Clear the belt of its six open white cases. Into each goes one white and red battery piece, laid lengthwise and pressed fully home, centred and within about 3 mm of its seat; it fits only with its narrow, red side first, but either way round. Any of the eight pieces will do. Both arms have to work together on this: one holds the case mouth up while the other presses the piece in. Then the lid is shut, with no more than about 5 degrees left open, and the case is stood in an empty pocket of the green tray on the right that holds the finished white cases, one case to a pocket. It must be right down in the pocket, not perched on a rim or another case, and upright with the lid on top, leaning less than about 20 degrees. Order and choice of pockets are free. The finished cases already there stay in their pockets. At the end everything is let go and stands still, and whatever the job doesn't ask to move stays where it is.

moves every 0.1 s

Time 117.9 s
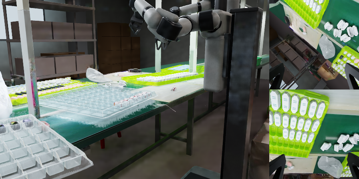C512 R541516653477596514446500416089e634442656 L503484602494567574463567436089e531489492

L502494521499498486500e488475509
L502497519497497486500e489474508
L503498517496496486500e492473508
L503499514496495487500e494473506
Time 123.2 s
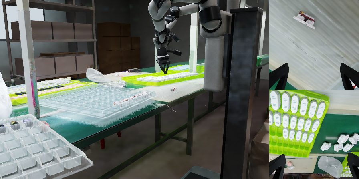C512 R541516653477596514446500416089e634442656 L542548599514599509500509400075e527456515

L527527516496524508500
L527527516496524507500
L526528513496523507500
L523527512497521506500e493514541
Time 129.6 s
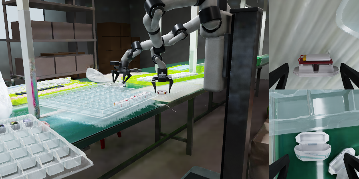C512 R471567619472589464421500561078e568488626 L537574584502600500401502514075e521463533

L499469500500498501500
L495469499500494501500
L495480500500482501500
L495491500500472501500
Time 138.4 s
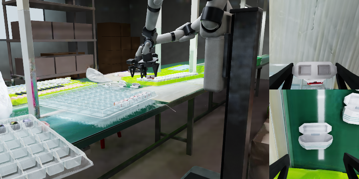C512 R501563648490599487421500562077e589485652 L520552590520596519588491453060e533440527

R499503500514499489500 L484489500522505490490
R499511500510499492500 L484490499521506490490
R500518498506499495500 L482489501522506491490
R501513498502500498500 L482490501522506491490
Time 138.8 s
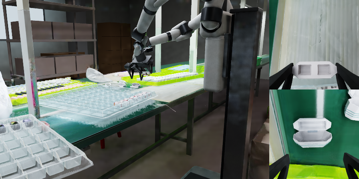C512 R501567649499600500421499561077e582483645 L515547593535582546581497442060e533445516

R502508497 L484492499521507490490
R501502498 L491497497511504494490
L497502496502500497490
L503502498e500503495
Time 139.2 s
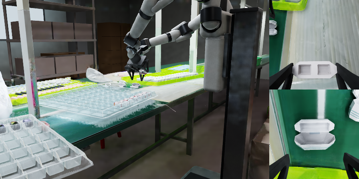C512 R501568649500600500421500561077e582484645 L511545592542572555579501438060e531450514

L501501498
L500502498
L500503496
L501502498
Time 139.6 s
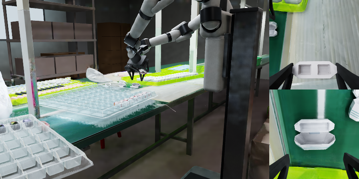C512 R501568649500600500421500561077e582484645 L511545593543572555579500438060e531451513

L500501498
hold
hold
hold
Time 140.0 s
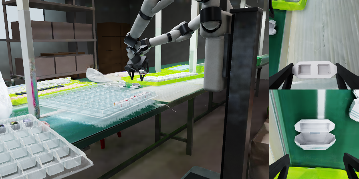C512 R501568649500600500421500561077e582485645 L511545592543572555579500439060e531451513

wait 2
R500509500
R501518499
R501520499
R500515499
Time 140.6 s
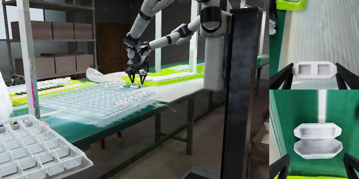C512 R502574648501600500421500561077e581487643 L511545592543572555579500438060e531451513

R499510500
R498509500
R498506501
R499502501
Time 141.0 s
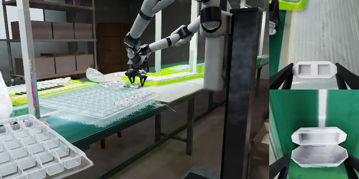C512 R502578648501600500421500561077e581490642 L511545592543572555579500438060e531451513

R498498500500500501460
R498498501500500501460
R499499501500500500460
R499499501500500500460
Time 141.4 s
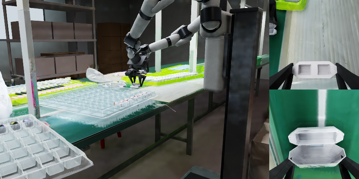C512 R502578648500600500421500561061e580490642 L511545592543572555579500438060e531451513

R499498500500500500460
R499499501500500500460
R499490501
R500482500
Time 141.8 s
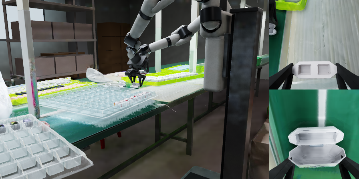C512 R501576648500600500421500561061e581489643 L511545592543572555579500438060e531451513

R500471500499500501490
R503467502498500502490
R509476501492501506490
R513487499487501510490
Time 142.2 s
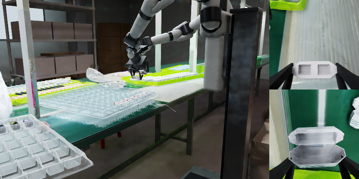C512 R501564645493599492420499560061e587485649 L511545592543572555579500438060e531451513

R516496500483502513490
R519502498481502513490
R519503495481502513490
R518502494481501514490
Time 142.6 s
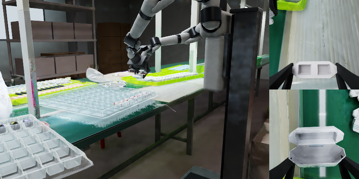C512 R505562641473590467420498560061e603490660 L511545592543572555579500438060e530451514

R518501493480501514490 L502492524
R518501494480501513490 L503483548
R518501493481501513490 L506475566502502501490
R517500491481501514490 L507472569503502502490
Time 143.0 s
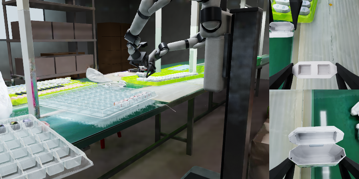C512 R510560638456570444420498560061e618498664 L512539608543572555579499439060e528450520

R518501490481501513490 L510483558
R518502491481501512490 L516491552
R521502487487501508490 L516503537
R524502484492501504490 L515509527
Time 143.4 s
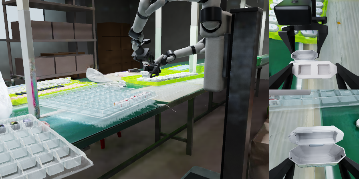C512 R517559633446550432421499561061e628505663 L518536626543572555578501438060e525451530

R516500488497500501490 L508518513
R507502497 L503523505
R502502501 L499515502
L500505501
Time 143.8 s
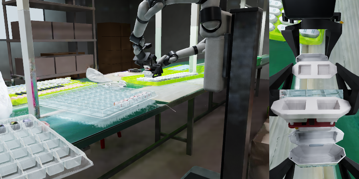C512 R519559631446548431421499561061e631504664 L519543628543572555579500439060e523454534

L500500502
L499499502
L499499502
L500500502
hold
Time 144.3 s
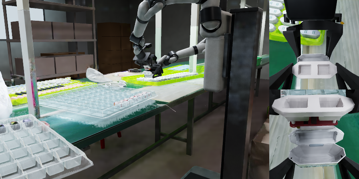C512 R520559631446548431421499561061e631504664 L519542629542572555579500439060e523455534

hold
hold
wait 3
L504502506
L509505513
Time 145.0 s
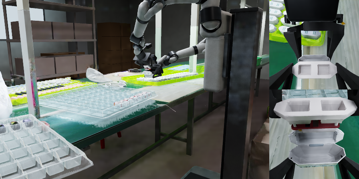C512 R520559631446548431421499561061e631504664 L519543629542572556579501439060e523455534

L509508512500499499490
L506512507
L500513502
L499512500
